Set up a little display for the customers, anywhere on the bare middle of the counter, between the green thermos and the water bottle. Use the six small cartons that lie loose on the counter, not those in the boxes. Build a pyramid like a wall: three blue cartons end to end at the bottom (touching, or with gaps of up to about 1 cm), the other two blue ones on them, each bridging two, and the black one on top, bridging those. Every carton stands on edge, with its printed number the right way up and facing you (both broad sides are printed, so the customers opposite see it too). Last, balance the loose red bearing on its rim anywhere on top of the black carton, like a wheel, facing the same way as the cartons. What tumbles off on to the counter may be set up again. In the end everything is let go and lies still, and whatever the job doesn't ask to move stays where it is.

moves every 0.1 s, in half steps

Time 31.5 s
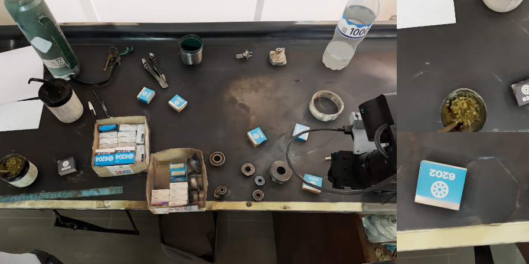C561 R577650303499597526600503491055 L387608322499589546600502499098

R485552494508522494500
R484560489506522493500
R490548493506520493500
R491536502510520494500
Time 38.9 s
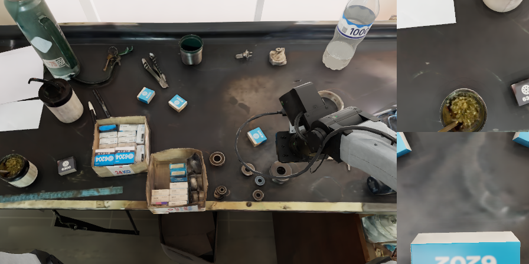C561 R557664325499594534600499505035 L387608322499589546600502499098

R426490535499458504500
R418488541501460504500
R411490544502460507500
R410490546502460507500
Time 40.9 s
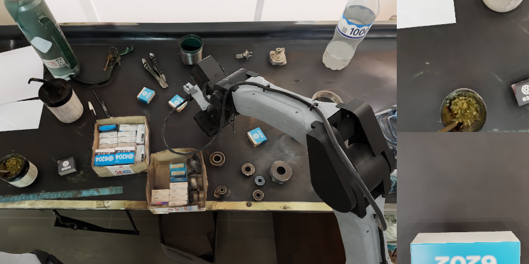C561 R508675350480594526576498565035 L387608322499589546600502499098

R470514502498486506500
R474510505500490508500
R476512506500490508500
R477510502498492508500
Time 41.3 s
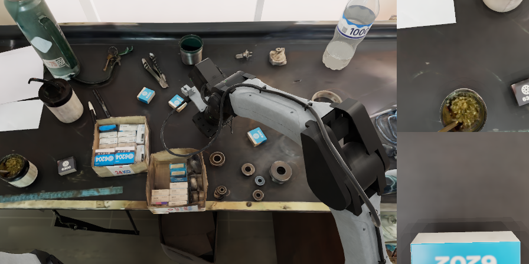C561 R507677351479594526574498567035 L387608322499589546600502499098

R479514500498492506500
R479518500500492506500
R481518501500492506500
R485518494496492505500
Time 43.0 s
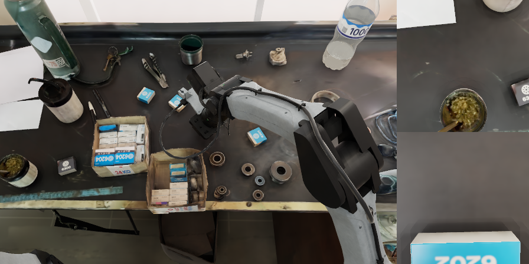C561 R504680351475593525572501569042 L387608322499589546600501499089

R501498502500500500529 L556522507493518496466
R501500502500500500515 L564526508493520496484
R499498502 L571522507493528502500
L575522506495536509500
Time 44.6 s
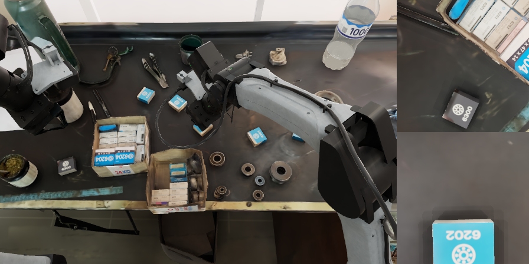C561 R504663351472591529572500570063 L430628329511596525567511427064

R553480430495502496500 L543534510494534515500
R555488428497504495500 L547534511494536515500
R548482439501504498500 L545532510496534513500
R547468449513510504500 L550534514496538513500
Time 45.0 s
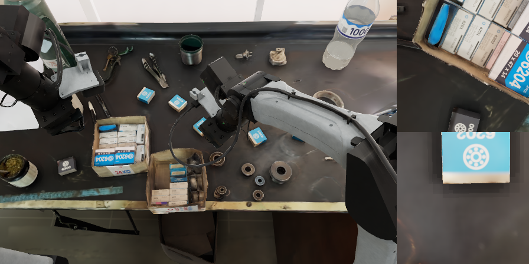C561 R513666339475594524572501570063 L438632331508597521552513416064

R550462456524516511500 L558538514496542515500
R558456456530522512500 L570544517495548517500
R561454461534526514500 L574546518497548520500
R562458465534528514500 L572544518497548520500
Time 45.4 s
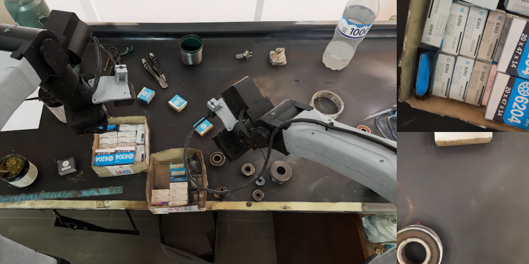C561 R520661331471587539577497564063 L450639333505599516529514405064

R562462465532528513500 L571542520498546520500
R548472478523522508500 L548526520502534515500
R546472477520522510500 L551520525504534514500
R548472476523524513500 L558516531506536514500
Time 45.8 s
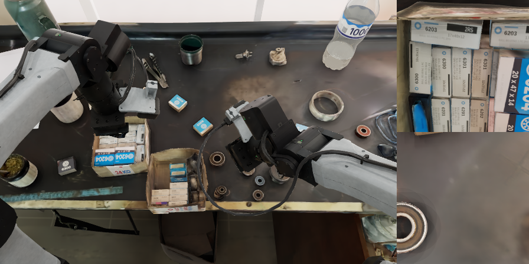C561 R527658327470580551582495557063 L459646335500599513508513401064

R544474477520520512500 L555514528507532512500
R543470479522520512500 L559520527505534512500
R543472479522522512500 L564518532507536512500
R541478478518520511500 L560514531507532510500
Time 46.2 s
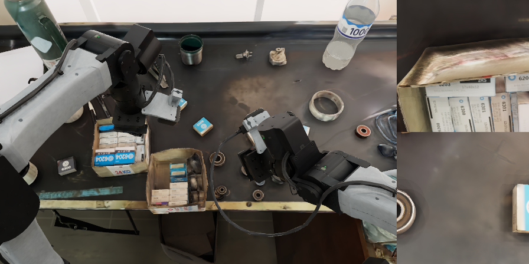C561 R533655322469574560586495550063 L469650338496599513490513401064

R540474482518520511500 L562520530507534512500
R543476481519520514500 L568520533508536515500
R538480482518518511500 L562516532509532513500
R538480482516520511500 L564522530509532513500
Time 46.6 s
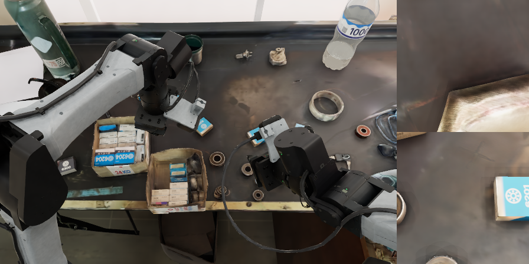C561 R537653319469567567589496545063 L479655341492599515472512405064

R540482482515520513500 L568522533508534515500
R537484485513518512500 L564518532509532513500
R535484487514518510500 L567524527508534515500
R535488487512518510500 L569524530508534517500
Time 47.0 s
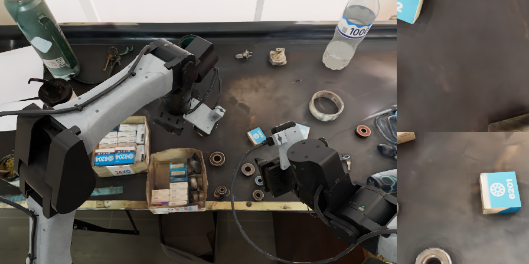C561 R541651316470563572591498540063 L488659344489598519458513410064

R533492486510516507500 L565522528508532517500
R532494488509516507500 L558522522506530516500
R528498489507514506500 L547518519504528516500
R527500491505512504500 L541514518504524514500
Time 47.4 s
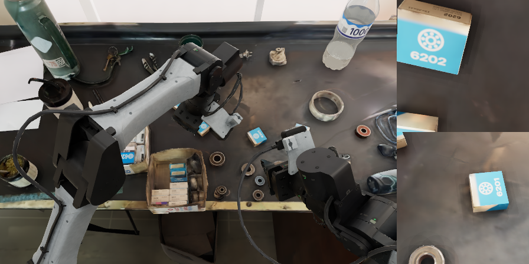C561 R544649314471559576593500536063 L499664348485596523443511419064

R525500491505512504500 L536512514504522514500
R523502492503510503500 L530512511503518511500
R521502493503510503500 L526510509503516511500
R521502493503510503500 L521510506501516513500
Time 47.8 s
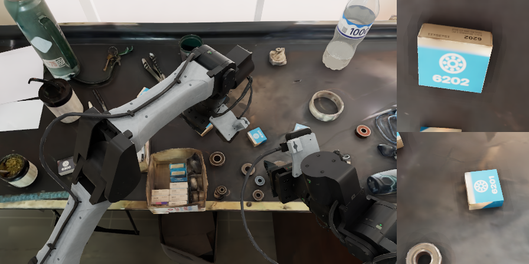C561 R545649313471558576594500535063 L503666350482595525436508424064

R521504493503510503500 L520510503501516513500
R521504493504510501500 L522512504501516513500
R520504495504510501500 L520512503501516513500
R518502495504510501500 L518510503501514511500
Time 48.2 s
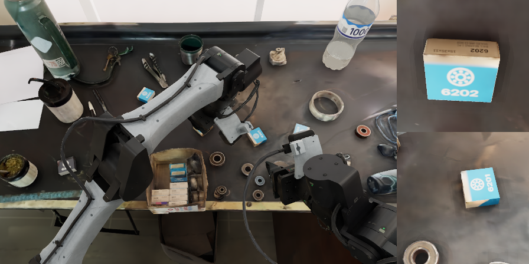C561 R546649313472557577594501534063 L505668350478594525431503428064

R516502496504508501500 L512508501500510508500
R516504496504508501500 L510502503501506504500
R515504498502508501500 L508502502501504502500
R515504498502508501500 L506502502
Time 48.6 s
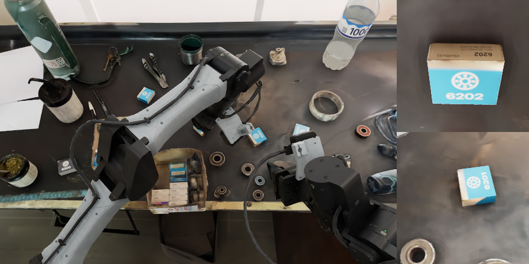C561 R547649312473557578595500533063 L506668350478594525429502429064

R511500499501506502500 L504504499
R506502500 L504504499
L504504499
L504502499
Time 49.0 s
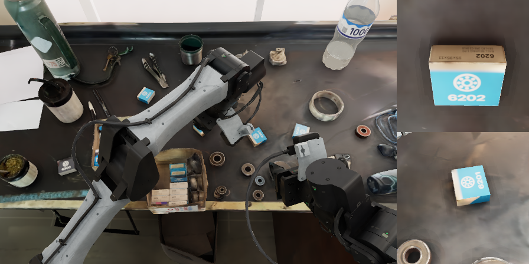C561 R548649312474556579595501530063 L506668350477594526429502430064

hold
hold
hold
hold
L493520502
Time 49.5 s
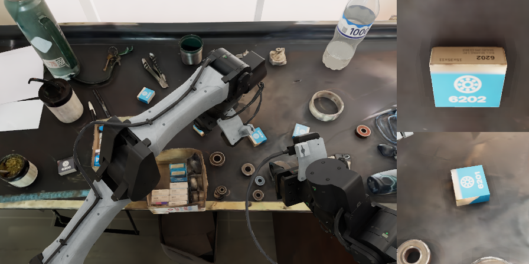C561 R548649312475556579595501530063 L506669350477594526428502430064

L488536505
L481540501499502502500
L481516503
L483492508
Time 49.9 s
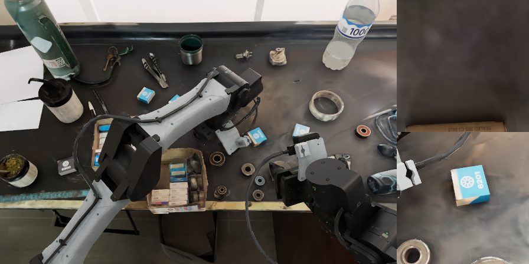C561 R548649312475556579595501530063 L505681349474594524427497432064

L487476511506498493500
L489474511506498493500
L489480511505498495500
L487480511505496495500
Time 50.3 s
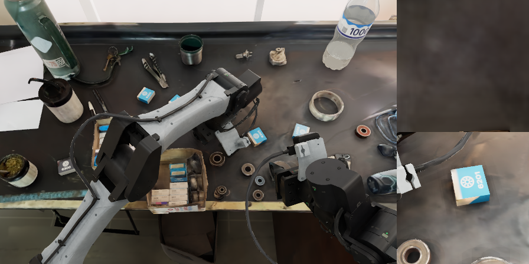C561 R548649312475556579595501530063 L505682350475593525426498432064

L485484510504496495500
L483490510503496497500
L483494510
L483492508
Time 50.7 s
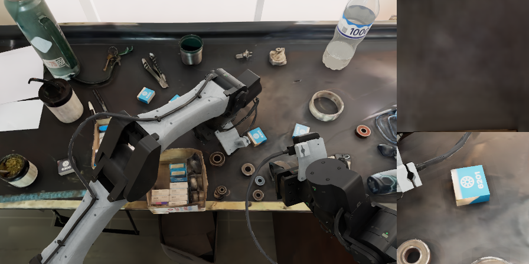C561 R548649312475556579595501530063 L505682351475593527426500432064

L482492505
L482492505
L482492505
L482492505
L482492505
L486492504
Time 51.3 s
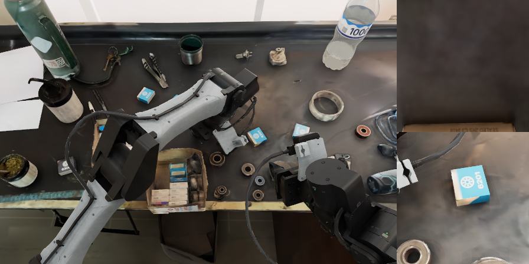C561 R548649312475556579595501530063 L504682351475593526427500431064

L493492502
L501492498
L504492499
L504492499
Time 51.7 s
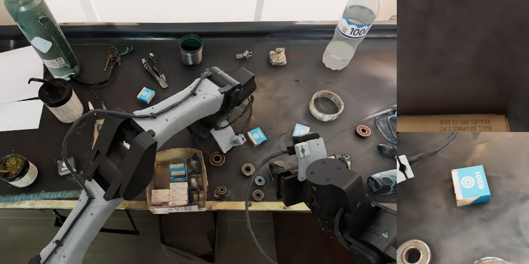C561 R548649312474556579595501530063 L502682352475593526428500431064

L506492500
L506494500
L506492500
L506492500
L504494501
L504494501
L501494502
L501494502
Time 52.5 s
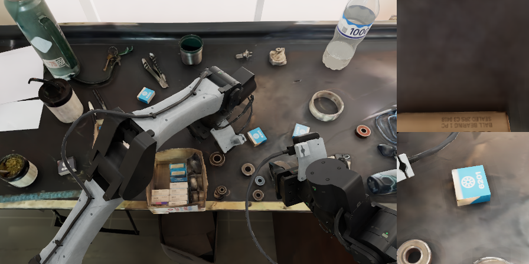C561 R548649312474556579595501530063 L503682352475593526428500431064

L501496502
hold
L501498502501500498495
L501498502501500498495
L502498501501500498493
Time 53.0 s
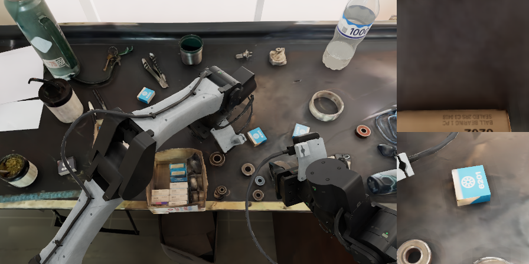C561 R548649312474556579595501530063 L503681352476593526428500431058

L502500501500500500493
L502500501500500500493
L502502501500500500493
L499500502500500500493
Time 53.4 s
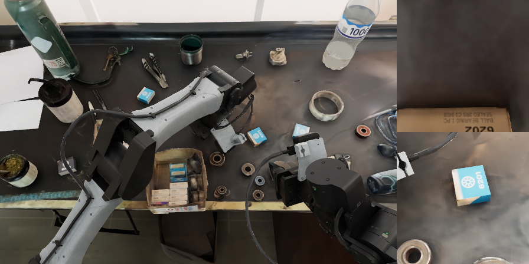C561 R548649312474556579595501530063 L503681352476593526428501431047

L499502502500500500493
L500502500500500500493
L502502501500500500493
L500502500500500500493
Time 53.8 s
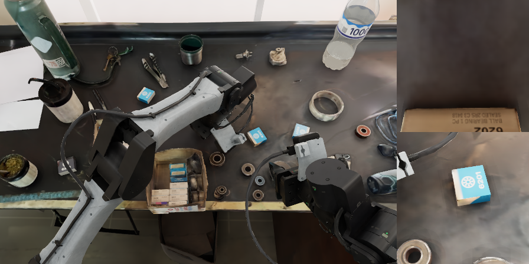C561 R548649312474556579595501530063 L503681352476593526428501431037

L500502500500500500493
L500502500500500500493
L500502500500500500493
L500502500500500500495
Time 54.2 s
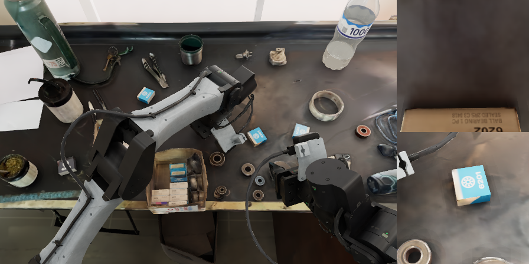C561 R548649312474556579595501530063 L503681352476593526428501431035

L506490508505500497495
L514476516508500494506
L530448533516500486500
L543424547522500479500
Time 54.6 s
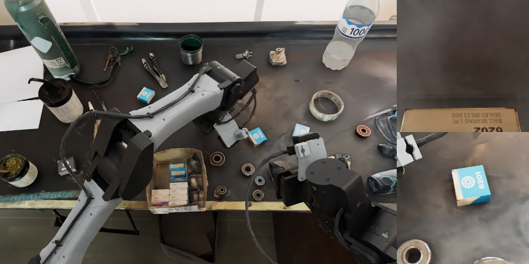C561 R548649312474556579595501530063 L507676355481593532428509431035

L509436511508500492500
L473458472493500509500
L463484463486500513500
L469490479498488506500
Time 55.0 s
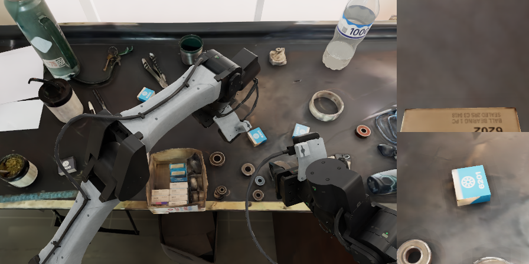C561 R548649312474556579595501530063 L505668354481593532428509431035

L470494488508476500500
L477498500519466493500
L484498514526460489500
L486498521529458485500
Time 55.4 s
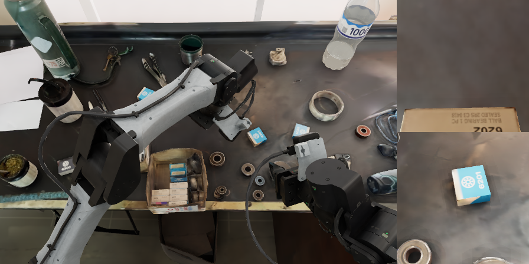C561 R548649312474556579595501530063 L505668355483591538439520424035

L486500521530458483500
L486500521528458483500
L486498521528456481500
L488498522529456479500
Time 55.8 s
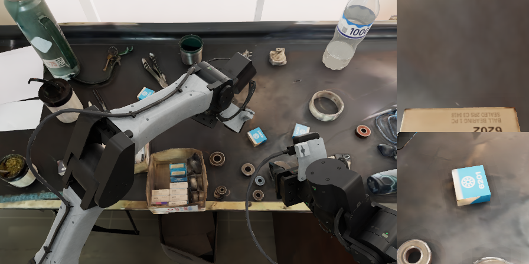C561 R548649312474556579595501530063 L506668360487587547455537419035

L486498521527458478500
L486500519527458478500
L488498520527458476500
L486500519527458476500
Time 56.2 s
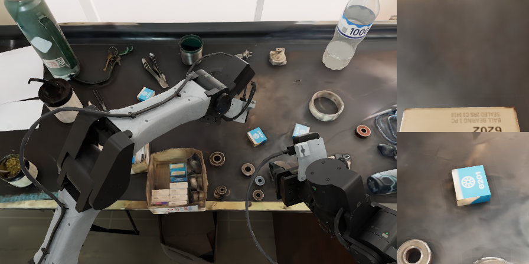C561 R548649312474556579595501530063 L507668365489581557476554419035

L486498519526458474500
L486498519526460474500
L488498520526460472500
L489498518525460470500
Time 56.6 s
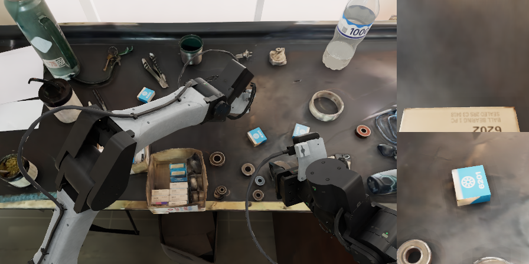C561 R548649312474556579595501530063 L509668370492573568503568427035

L487498517525460470500
L489498516523460469500
L489500516524462467500
L492502514524462467500
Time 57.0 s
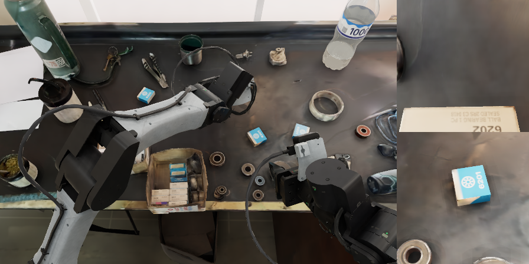C561 R548649312474556579595501530063 L510667375494565576528574439035

L493510510522464467500
L497514510520464466500
L500522506518466466500
L503532503518468466500
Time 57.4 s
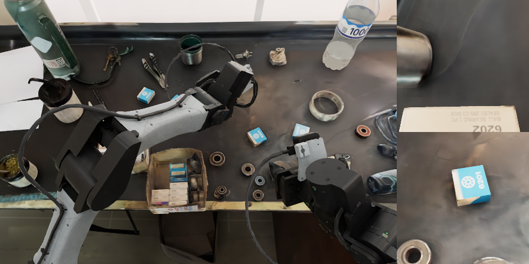C561 R548649312474556579595501530063 L512661379495554584553572456035

L506546500515470467500
L510560494511472468500
L510570493507472467500
L513576489506474464500
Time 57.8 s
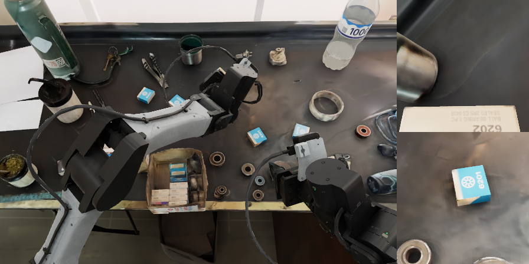C561 R548649312474556579595501530063 L516660381497546589573562470035

L518574488506474462500
L520574487504476462500
L523574486505476460500
L527572487504478457500
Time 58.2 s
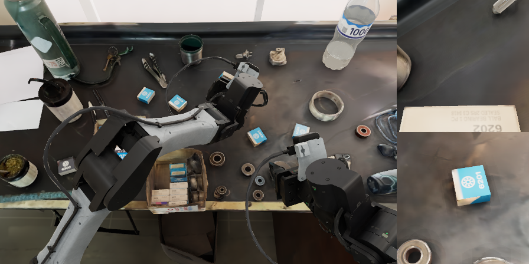C561 R548649312474556579595501530063 L521664381500541591588544481035

L528568487504478455500
L529562492505478454500
L528554497505478454500
L516544496503484468500
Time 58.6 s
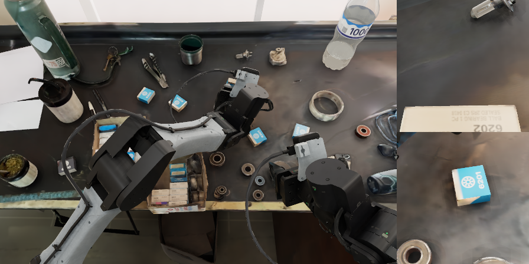C561 R548649312474556579595501530063 L526668381502538592597522489035

L510540501503484468500
L510540503505484466500
L506544500503486476500
L502550499499488483500
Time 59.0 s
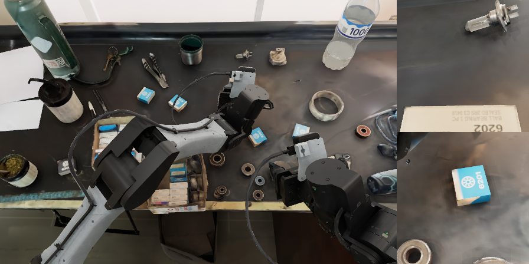C561 R548649312474556579595501530063 L528668382504535594600506494035

L502548501498488485500
L503546505499490487500
L501550504500492492500
L499554504501494498500
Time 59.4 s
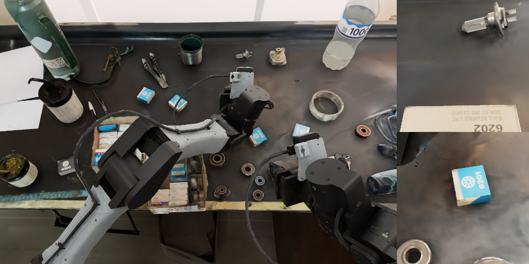C561 R548649312474556579595501530063 L529669383504533594600498496035

L497552503
L496546501497494503500
L494540500497494503500
L494536498497494503500
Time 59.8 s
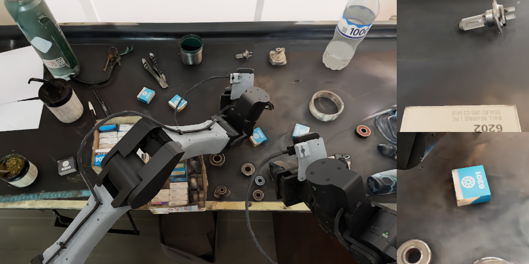C561 R548649312474556579595501530063 L529671383504533594600498496035

L492540498497494503500
L490542497496494505500
L493538496496496505500
L495526496
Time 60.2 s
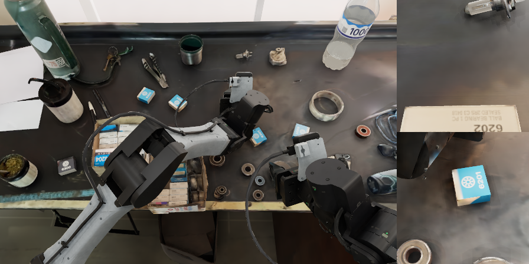C561 R548649312474556579595501530063 L528675383502534594600499498035

L498508499
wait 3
L501500498
L501502498
hold
hold
